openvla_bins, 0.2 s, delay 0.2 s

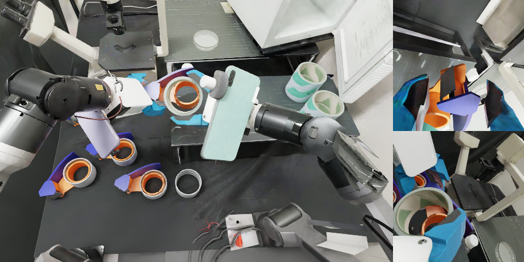R -29 -82 507, -77 -34 54, 31 -94 -15, 95. L -114 -100 581, 25 -17 95, -59 -81 1, 61. Camera 714, 7 -47 -88

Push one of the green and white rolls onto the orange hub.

128 128 128 128 128 127 114 128 128 128 128 128 128 46
